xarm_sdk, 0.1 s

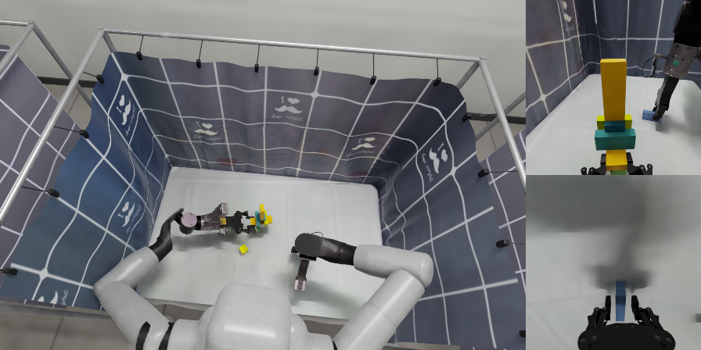R 349 -164 36, 16 -1 -99, 10 100 0, 31. L 436 55 109, 23 -91 -34, -97 -25 0, 30. Camera 40 -15 1272, 47 3 -88, 10 -99 2
right.set_servo_cartesian([349.4, -164.4, 36.0, 179.8, 9.2, 174.3])
right.set_gripper_position(369)
left.set_servo_cartesian([436.3, 54.9, 108.8, 179.9, -69.9, -75.5])
left.set_gripper_position(360)

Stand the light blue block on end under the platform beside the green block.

right.set_servo_cartesian([344.1, -164.7, 24.3, 180.0, 9.2, 174.0])
right.set_gripper_position(293)
left.set_servo_cartesian([436.4, 54.8, 108.6, 179.9, -69.9, -75.5])
left.set_gripper_position(0)
